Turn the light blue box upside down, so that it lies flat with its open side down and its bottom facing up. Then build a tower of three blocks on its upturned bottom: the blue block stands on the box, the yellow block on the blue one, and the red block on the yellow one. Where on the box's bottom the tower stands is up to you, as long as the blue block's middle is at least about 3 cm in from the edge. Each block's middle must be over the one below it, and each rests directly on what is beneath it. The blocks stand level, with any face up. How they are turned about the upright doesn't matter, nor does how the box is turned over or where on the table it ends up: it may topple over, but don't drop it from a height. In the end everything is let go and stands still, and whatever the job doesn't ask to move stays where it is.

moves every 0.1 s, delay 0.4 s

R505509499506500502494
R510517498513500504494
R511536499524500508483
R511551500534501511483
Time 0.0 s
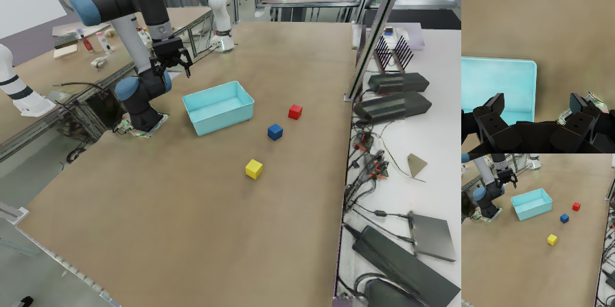C549 R437590429498600502409499459085

R508565501541501513474
R506574502546501515477
R503578503548501515472
R501579504548501515477
R500568504542501513479
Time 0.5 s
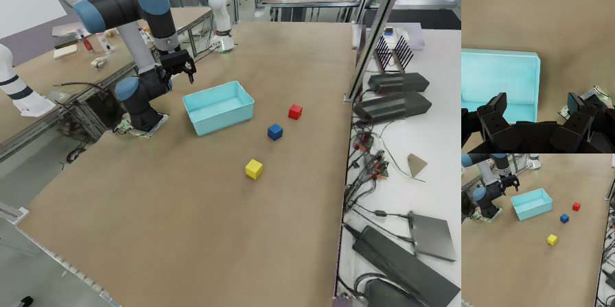C549 R440598429493598518409501459076

R499557504535501511484
R499539503524501508490
R499524502515501505495
R499513501508501503500
R499506501504500501500
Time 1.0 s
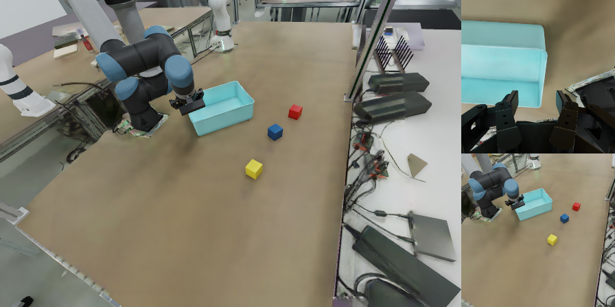C549 R441620429480577561408506461048

R499503500
hold
hold
hold
hold
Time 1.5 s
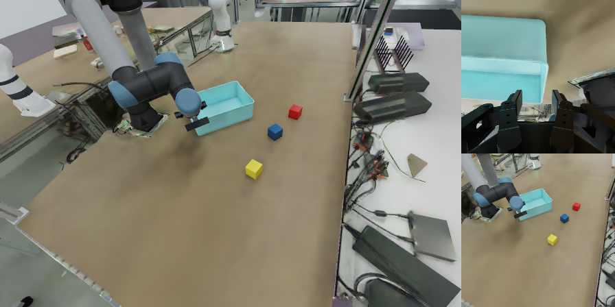C549 R441628430476565572407507463040

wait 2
R495509507
R490518513500501500500
R486531522
R483540530
R484541530500501500490
R486538528500501500490
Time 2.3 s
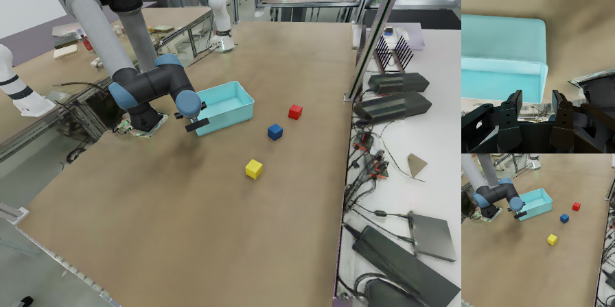C549 R441628430476564573407508463040

R490526521500501500476
R494516514500500500476
R497508509500500500466
R498503506500500500470
R499501504500500500477
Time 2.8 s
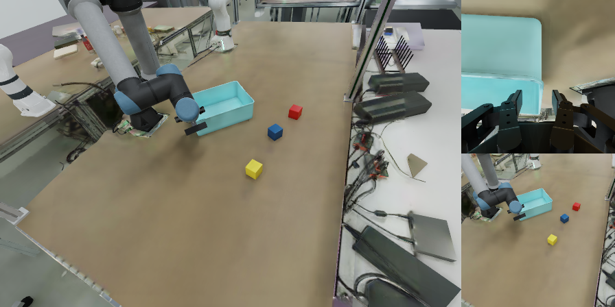C549 R436639437477564573407508464037

R499500503500500501484
R500500502499500500492
hold
hold
hold
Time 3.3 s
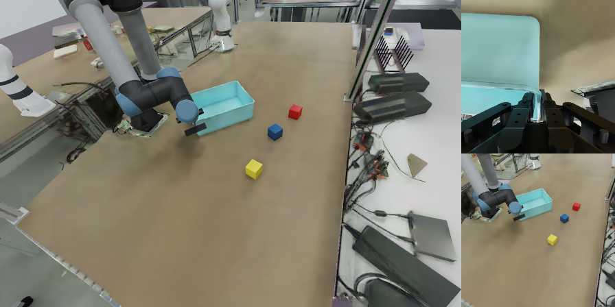C549 R435642439477564574407508464006

hold
hold
hold
hold
R502486503497502499497
R504471505493505498497
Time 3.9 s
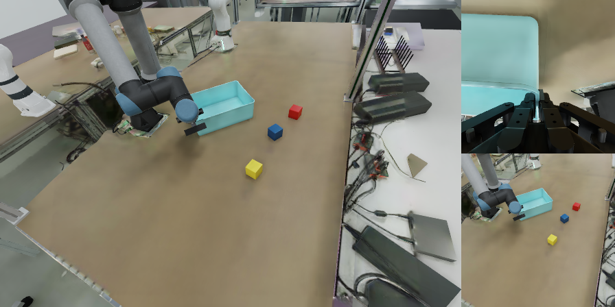C549 R435642440478564573407508465004

R510456511483514496497
R515445516475521494497
R520442520467527493497
R523442522461531493497
R524443523458533495497
R524444523457534497497
R524444523456534500497
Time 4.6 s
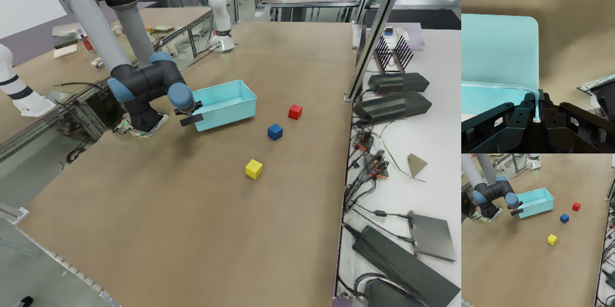C549 R437633441486574566404506473004

R524444523456534502497
R524445523456534505497
R524446522456535508497
R525461522457535511497
R525476522458535513497
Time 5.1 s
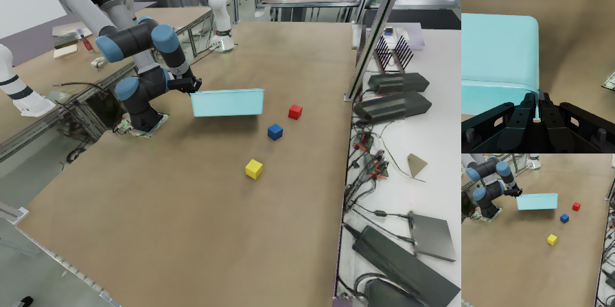C549 R444616448504595530400503503004

R525492522459534517497
R525503523460533520497
R525513524462533524497
R524519524463533527497
R524523525465532530497
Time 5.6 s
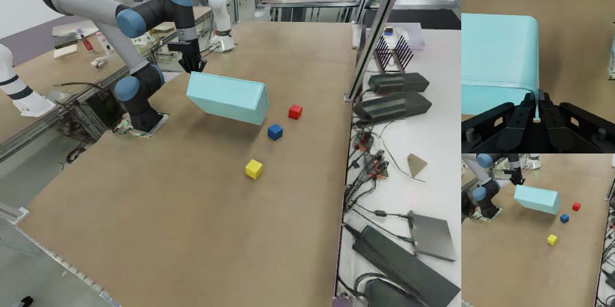C549 R451604455494599485408500538004

R523525525468532532497
R523526526471532535497
R523527526473533537497
R523527526477533539497
R522528527479533541497
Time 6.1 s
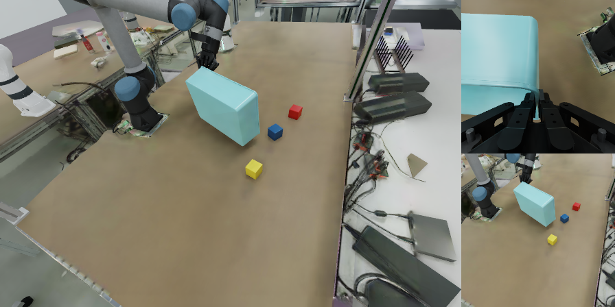C549 R457608462458581459427497569004

R522532526483532541497
R521537526486531541497
R517540520490525533497
R513542514493519524497
R509533508496512515497
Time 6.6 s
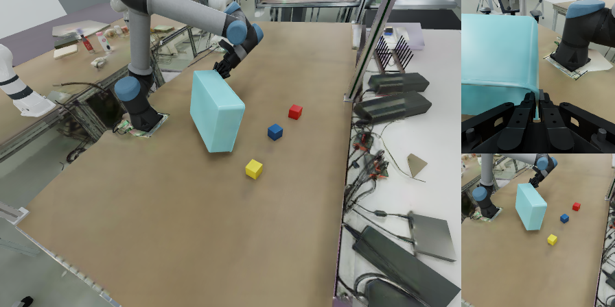C549 R464616470419546464457495590004

R505523504498507509497
R503514501499504505517
R502508500500502502517
R513512501500501497522
R524518502501500492522
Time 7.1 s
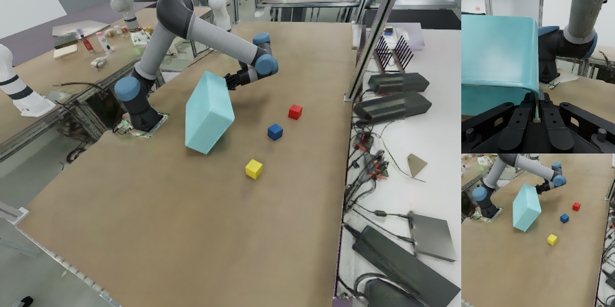C549 R468627476403515482482495598004

R538526503501500487522
R548532504502500484511
R552539506502500480513
R554544506503500478510
R551549506503500475510
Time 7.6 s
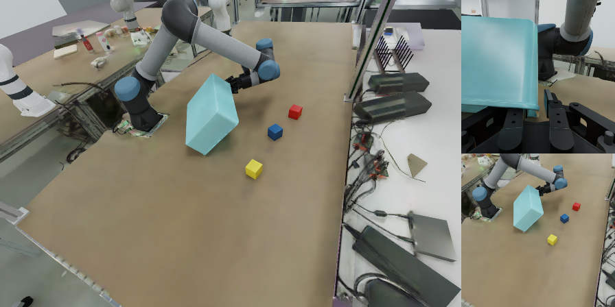C549 R471631476402515485484495599022

R548553506503500474507
R549551506503499472506
R550548507503499471500
R553534507503499472500
R556520508503499473500
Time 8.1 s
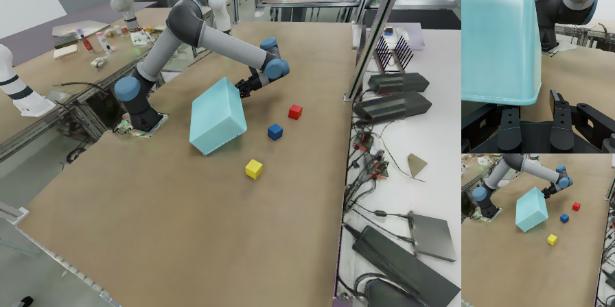C549 R486643477407535486483497599035

R554507507503500476500
R553497507503500478500
R539494506502500484500
R527493504502499489500
R516494503501499493500
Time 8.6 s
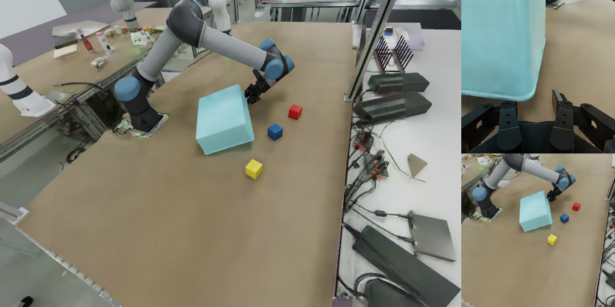C549 R501656479421560487482499598040

R509495502501499496500
R505496502
R503496501
R502496501
R501497501
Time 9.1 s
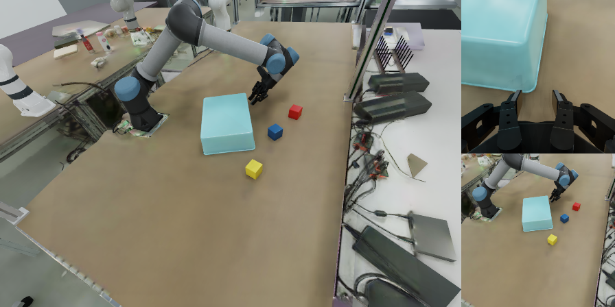C549 R511656480431572488482499598040

hold
hold
hold
hold
hold
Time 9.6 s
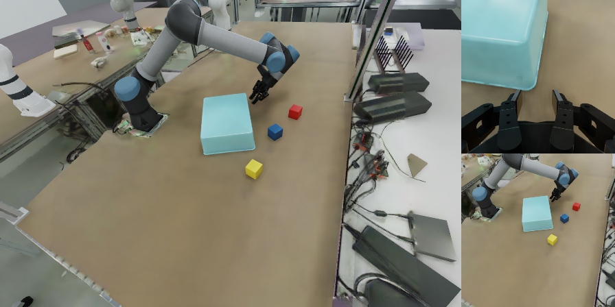C549 R513655480433573488482499598040

R504494489501498496505
R508486478503495491505
R517483452506491483512
R524482429509487477512
R531483410511485473518
R535484398512483470516
R537484391512482469519
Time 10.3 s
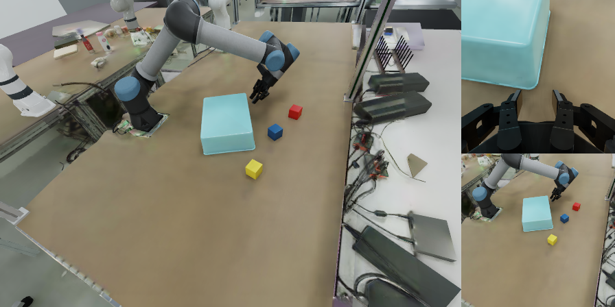C549 R514653479435575488480499598042

R538484387512482468516
R537485388512482468519
R536485390512483468515
R530493408511485472515
R523501425509486475512
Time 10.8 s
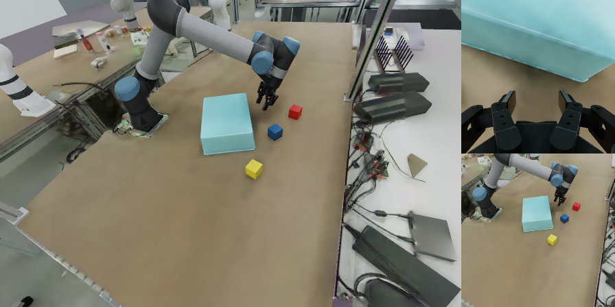C549 R523648454461591490464495593059

R515504449506490483508
R508505468504494489500
R503504482502497494500
R500503491501499497500
R499502495
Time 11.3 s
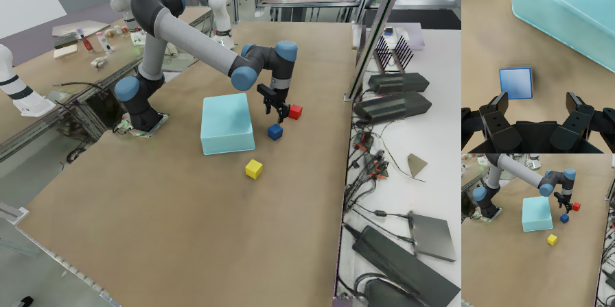C549 R534645424492600497448498585077

R498502497
R498502498
R498501499
R499501499
hold
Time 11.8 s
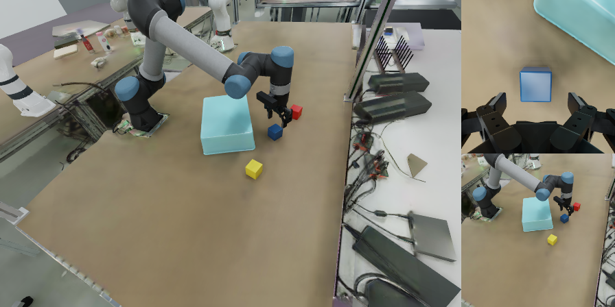C549 R535646419500600500444500583080

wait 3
R500509499
R500518498
R500532497
R499544497
R499546498
R499544499
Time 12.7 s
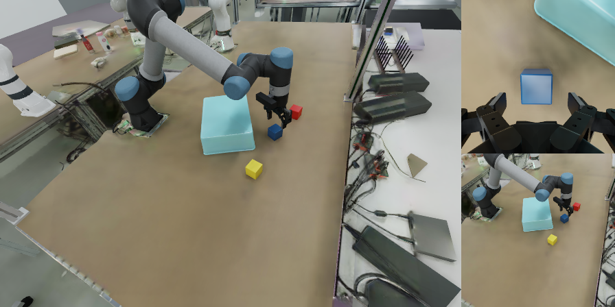C549 R535646418500600500444500583080

R499532499500500501486
R499521500500500501486
R498511500500500501460
R498505500500500501460
R498503500500500501460
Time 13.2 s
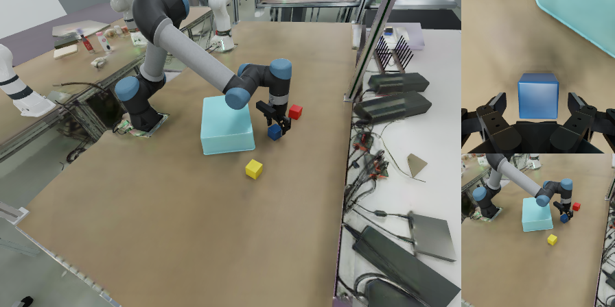C549 R535656417501600500444501583080

R499502500501500501460
R499502500501500501460
R499503500501500500460
R499503500500500500460
R500503500500500500460
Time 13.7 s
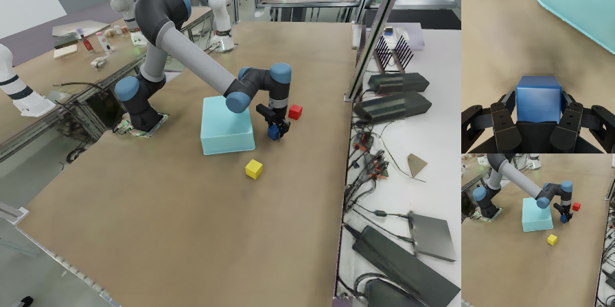C549 R535659417500600499444501583052

R500503500
R500503500
R500488500
R500474500
R498448500
R497425500
R486409500
R474400500
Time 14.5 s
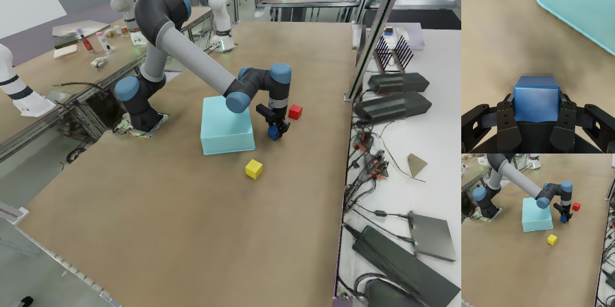C549 R535659417500600500444500583047

R451409501
R432420501
R413443502
R400461503
R397485503
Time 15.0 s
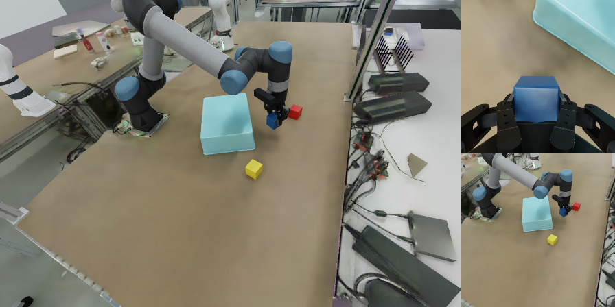C549 R532638417499600500445500583047

R398504503
R422521503
R446532502
R468528502
R483520501
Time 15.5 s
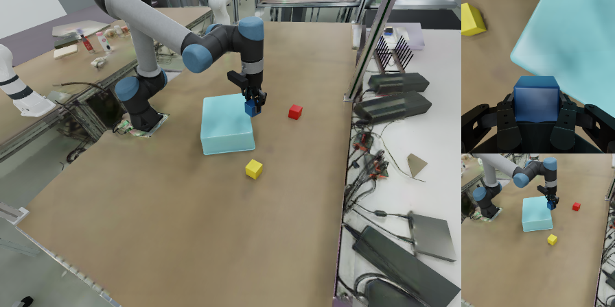C549 R507622418500600500445500583047

R492511500
R496505500
R499502500
hold
hold
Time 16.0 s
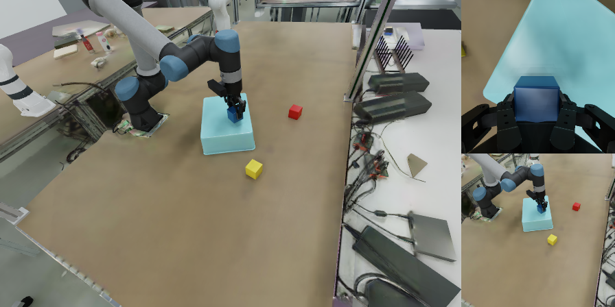C549 R490629418500600500445500583047

hold
hold
R500503500
R500507500
R500510500
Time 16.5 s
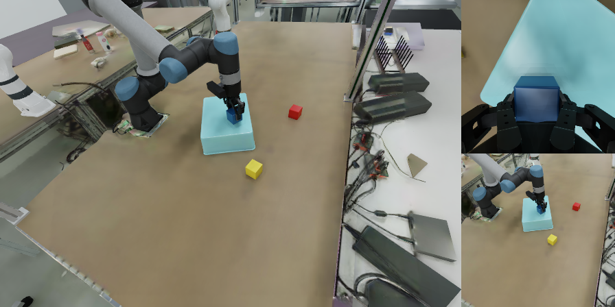C549 R490630418500600500445500583047

R500513501
R500512501
R500510501
R500508501501500501533
R500506501501500501533
R499505501500500501533
R500503501500500500533
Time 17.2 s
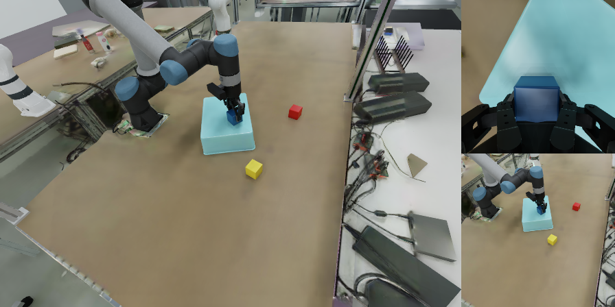C549 R490632418500600499445501583047

R500501500500500500533
R500500500500500500518
hold
hold
hold
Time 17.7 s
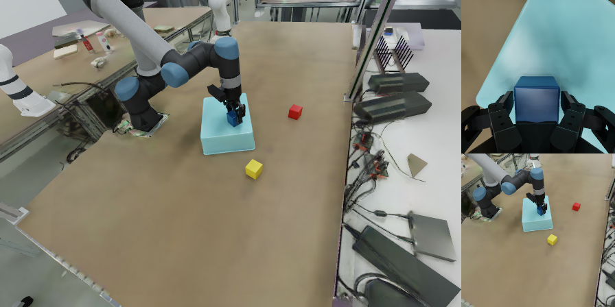C549 R490634418500600500445500583070

R500484500
R500469500500499500500
R504450487500496500500
R509435474500494500500
R517453448500491499500
R523474427500490499500
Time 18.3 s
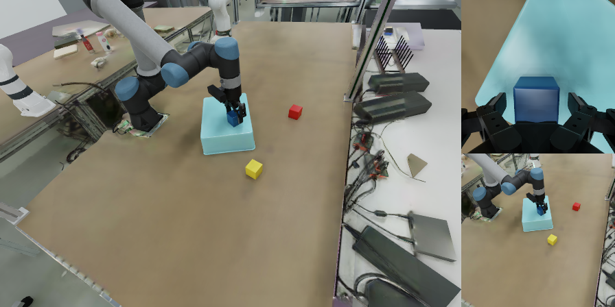C549 R490633419499600500445500583080

R528498410500489499500
R530516400500488499500
R532528395500488500500
R532536393500487500500
R529550404499487500500
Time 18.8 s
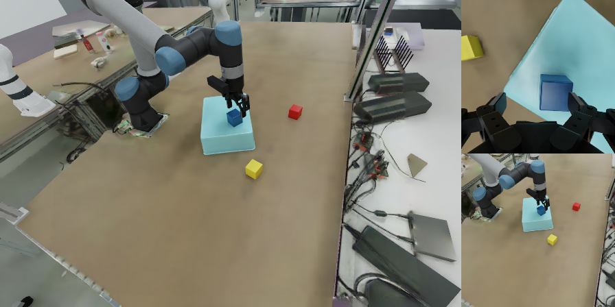C549 R493620409499600500439499579080

R525562415499487500500
R517564438499489499500
R511561459500492499500
R506545475500495499500
R503529486500497500500
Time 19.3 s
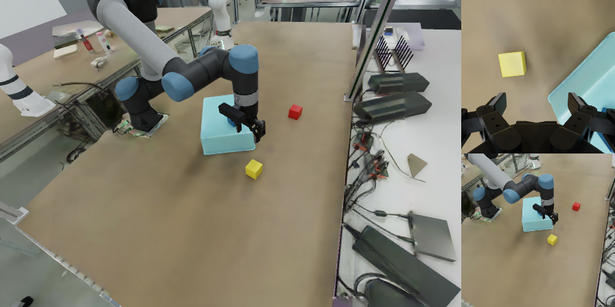C549 R503629379499600500429499571080

R501516492
R500507495
R500503496
R500501496
R500500497
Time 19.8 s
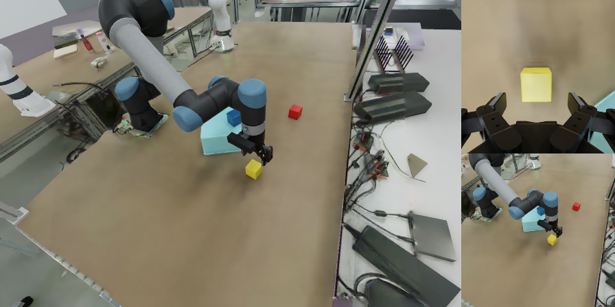C549 R506645367500600500424499565080

R500499497
hold
hold
hold
hold
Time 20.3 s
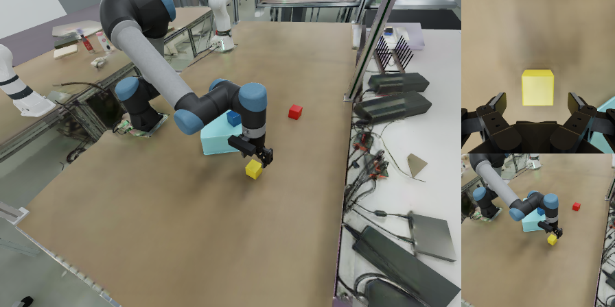C549 R506646366499600500423499564080

hold
R500509502
R499518502
R499532502
R499543502
R499544502
R499542502
R499530503500499500486
